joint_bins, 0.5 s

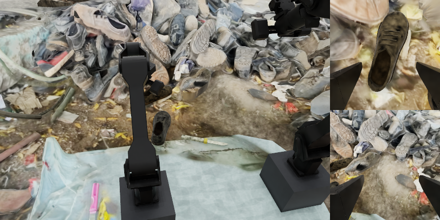R joints 0 70 73 -45 1 0, 351 -242 395, 75 -1 -66, -1 -100 1, 86. L joints -3 142 106 -28 17 39, 557 159 82, 39 -32 -86, -71 -70 -6, 86. Camera -357 253 721, 75 -14 -64, -19 -98 0

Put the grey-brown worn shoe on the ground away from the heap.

128 128 128 128 128 128 255 129 156 167 111 137 148 220
